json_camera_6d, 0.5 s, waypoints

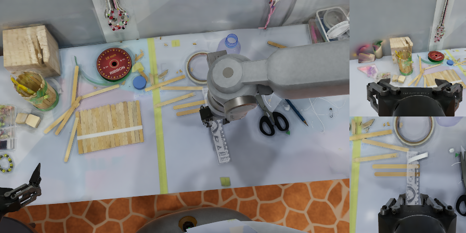R 104 17 1023, 1 28 96, 98 -20 5, 32. L -324 91 830, 5 -62 78, 100 6 -2, 102. Camera 1004, 0 -28 -96
{"right": {"position": [0.104, 0.017, 1.023], "rotation": [-0.201, -0.940, 0.274, 0.980, -0.195, 0.050], "gripper": 0.032}, "left": {"position": [-0.324, 0.091, 0.830], "rotation": [0.035, -0.780, -0.624, 0.998, 0.058, -0.016], "gripper": 0.102}}

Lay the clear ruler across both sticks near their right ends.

{"right": {"position": [0.102, 0.017, 1.025], "rotation": [-0.201, -0.940, 0.274, 0.980, -0.193, 0.059], "gripper": 0.050}, "left": {"position": [-0.324, 0.091, 0.830], "rotation": [0.035, -0.780, -0.624, 0.998, 0.058, -0.016], "gripper": 0.102}}
